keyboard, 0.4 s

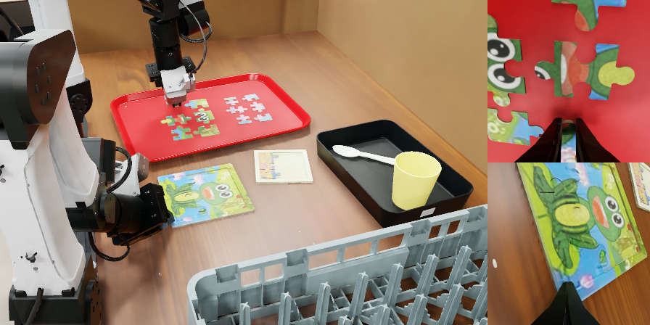R -127 552 621, 49 62 62, 82 -57 -8, 0. L -156 532 998, 6 100 5, -94 7 -33, 12. Camera 570, 0 58 82, 100 0 0

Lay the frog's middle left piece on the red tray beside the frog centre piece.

L> a3 f8 s2 k2 j2 x5
